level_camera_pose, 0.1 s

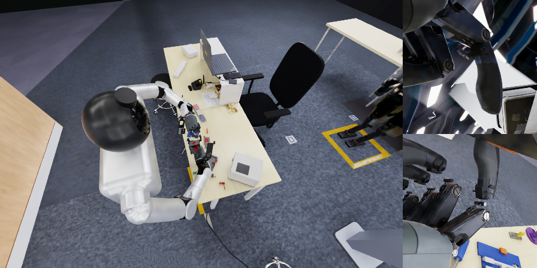R -60 870 501, -81 -51 29, 15 30 94, 43, tips 22 89 51, 7 154 133, -22 86 78, -43 102 82, -63 120 75. L -19 825 552, 73 61 -31, 14 31 94, 34, tips 20 -58 60, 15 -138 137, -18 -101 59, -38 -117 63, -56 -130 67. Camera 1081, 0 83 56, 100 0 0
R485718375419449529515530594043t500500500i500500500m500500500r500500500l500500500 L495706388573561469514531594034t500500500i500500500m500500500r500500500l500500500

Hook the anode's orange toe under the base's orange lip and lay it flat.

R485718375419449529515530594000i500499500 L496707387573561469515531594031
